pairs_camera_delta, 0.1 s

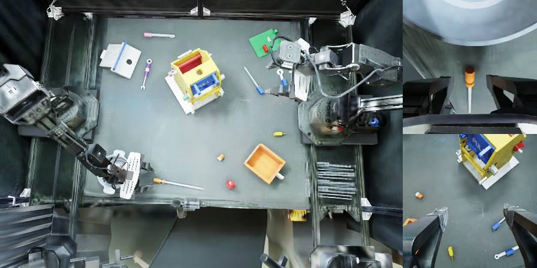R 185 -149 782, -65 6 75, 13 -97 19, 62. L -177 161 1018, 45 24 86, 18 -97 18, 42. Camera 1064, 1 -19 -98

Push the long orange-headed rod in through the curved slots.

R: position x=-5 y=-5 z=-2 rotation rx=+0.6 ry=+0.0 rz=+0.6 grip=-1 | L: position x=+7 y=+4 z=+4 rotation rx=-0.2 ry=+0.3 rz=+0.1 grip=+1
